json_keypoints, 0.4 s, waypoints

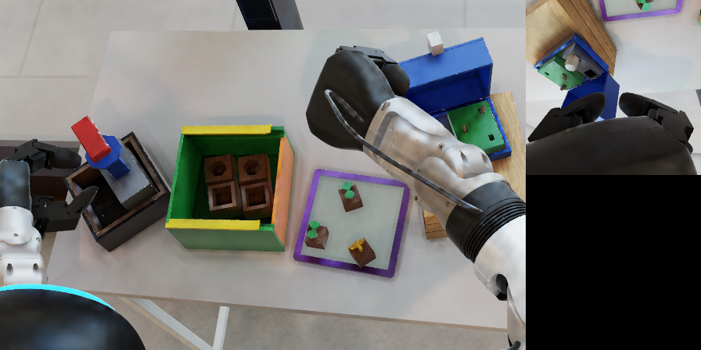R 389 -110 157, 44 -23 -87, 30 95 -10, 15, tips -20 77 127, -19 96 121, -51 43 53. L 336 242 94, 55 -61 -57, 78 63 7, 35, tips 20 58 127, 16 95 125, 47 33 51. Camera 1 -199 854, 40 25 -88, 12 -97 -23
{"right": {"points": [336.3, -82.4, 261.5, 383.7, -126.9, 159.1, 394.2, -93.6, 155.5], "thumb": [-19.6, 76.8, 127.2], "index": [-19.0, 96.3, 121.1], "middle": [-50.7, 42.6, 53.3]}, "left": {"points": [270.2, 315.3, 162.1, 357.5, 259.1, 95.8, 314.4, 224.3, 91.9], "thumb": [20.3, 57.7, 127.4], "index": [16.4, 95.4, 125.1], "middle": [47.1, 33.2, 50.7]}}

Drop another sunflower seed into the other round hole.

{"right": {"points": [332.8, -150.3, 268.5, 388.8, -191.0, 168.3, 400.5, -150.7, 167.2], "thumb": [-19.5, 77.4, 127.0], "index": [-18.8, 95.8, 120.9]}, "left": {"points": [270.3, 315.3, 162.0, 359.7, 260.9, 95.9, 312.4, 222.7, 91.5], "thumb": [20.2, 57.9, 127.4], "index": [16.2, 94.6, 124.8]}}
